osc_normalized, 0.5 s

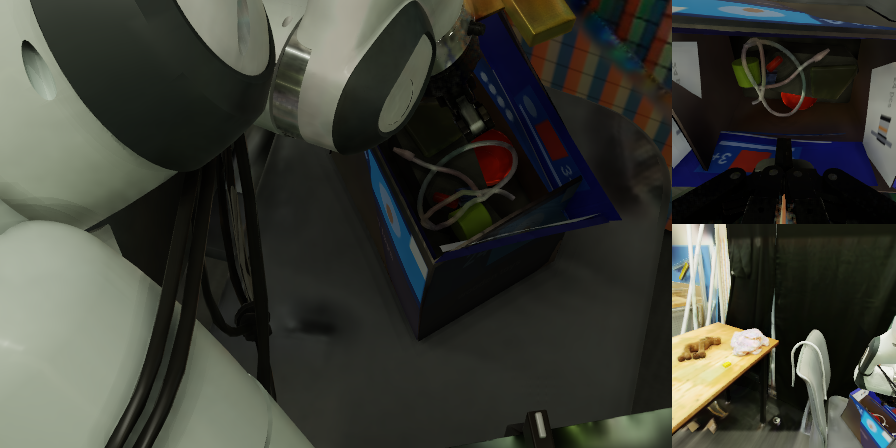R 511 -152 -129, 7 -30 -95, 95 31 -2, 1. Camera 0 23 810, 40 -5 -91, -14 -99 -1

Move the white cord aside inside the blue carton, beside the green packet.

[-0.134, 0.078, -0.262, 0.360, 0.372, -0.074, 0.16]
